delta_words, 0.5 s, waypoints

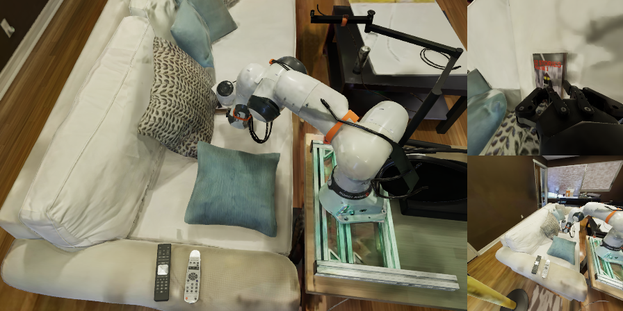R -12 1271 1150, 7 87 49, -9 49 -86, 32. Camera 1486, 0 83 56, 100 0 0

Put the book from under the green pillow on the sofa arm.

R left 3 up 8 away 12 ccw 2 tipleft 1 close 1
